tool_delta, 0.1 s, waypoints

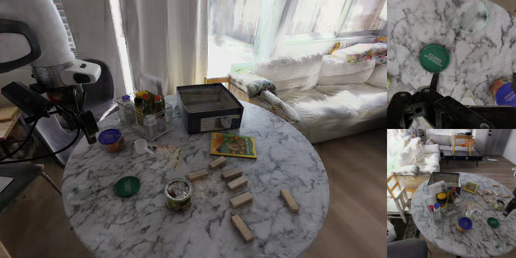R -304 347 450, -1 100 5, -81 -4 59, 89. Camera 569, 1 58 82, 100 -1 0

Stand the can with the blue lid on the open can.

R424555538501502497500
